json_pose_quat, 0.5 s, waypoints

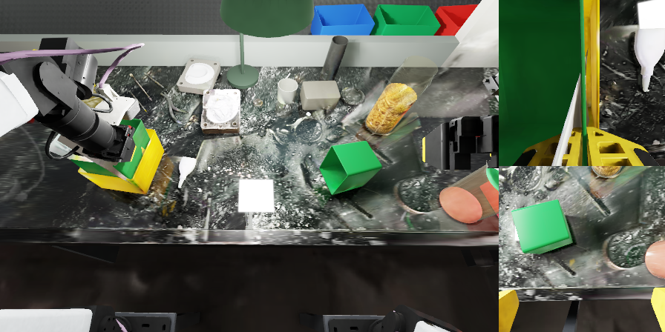R 257 -319 260, 47 1 -88, 0 -100 -1, 94. L 327 266 136, 21 -1 -98, -15 -99 -3, 2. Camera 59 -1 553, 50 1 -87, 1 -100 0
{"right": {"position": [0.257, -0.319, 0.260], "rotation": [0.004, -0.970, 0.003, -0.245], "gripper": 0.094}, "left": {"position": [0.327, 0.266, 0.136], "rotation": [0.005, -0.991, 0.077, -0.108], "gripper": 0.002}}

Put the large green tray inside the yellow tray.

{"right": {"position": [0.257, -0.319, 0.259], "rotation": [0.004, -0.969, 0.002, -0.245]}, "left": {"position": [0.337, 0.270, 0.096], "rotation": [0.007, -0.989, 0.080, -0.123], "gripper": 0.000}}
